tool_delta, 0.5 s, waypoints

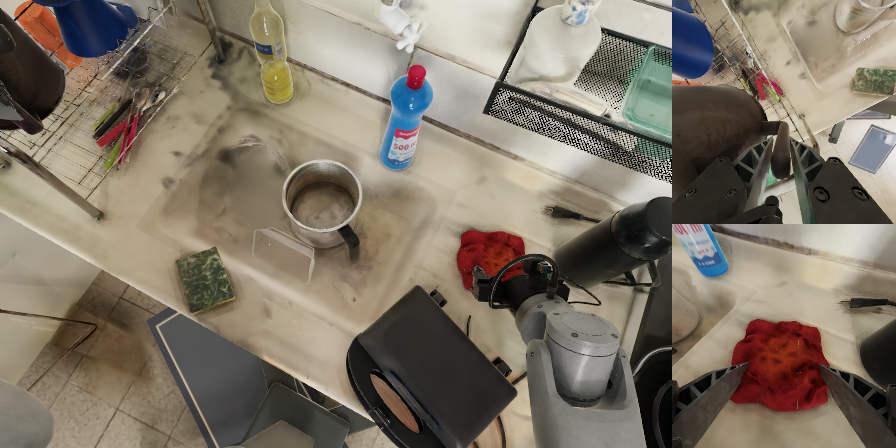R 293 740 197, 1 76 65, 100 0 -2, 82. L -457 507 361, -3 100 9, 53 9 -85, 18. Camera 867, 0 93 36, 100 0 0

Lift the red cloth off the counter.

R499497508500500500429 L501502507499501500518
